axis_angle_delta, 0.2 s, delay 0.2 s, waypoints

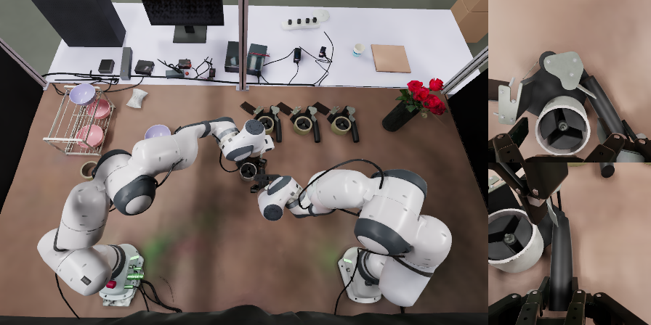R 359 -102 25, 56 2 -83, 3 -100 0, 32. L 447 -40 80, -1 -1 -100, -47 -88 2, 88. Camera 3 3 1182, 38 -1 -92, 1 -100 1

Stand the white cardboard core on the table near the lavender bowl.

right position: 0.0 -0.1 0.0; rotation: 0.45 0.05 -0.89 0.4; gripper: 0.0
left position: 0.3 -0.2 -0.4; rotation: 0.73 -0.44 0.52 1.7
